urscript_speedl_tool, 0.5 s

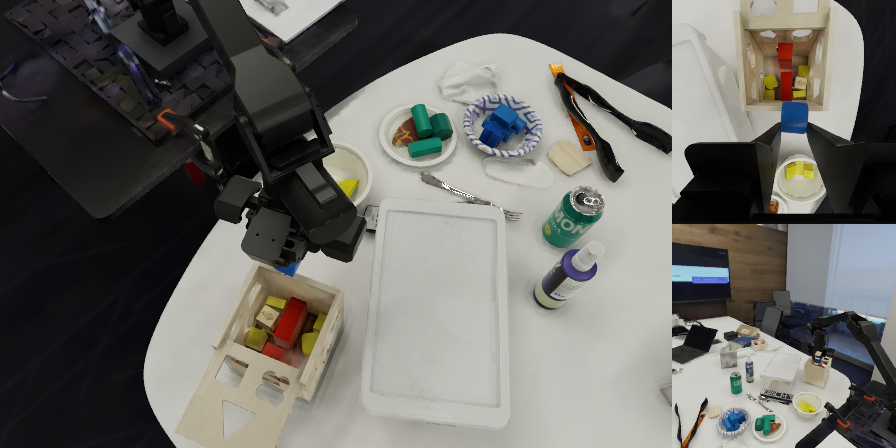R -60 651 307, -3 99 -16, -93 3 37, 26. Camera 845, 0 88 47, 100 0 0

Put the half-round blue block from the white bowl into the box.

speedl(in_tool([0.092, -0.012, 0.023, 0.01, 0.16, 0.00]), a=5)
rq_move(194)
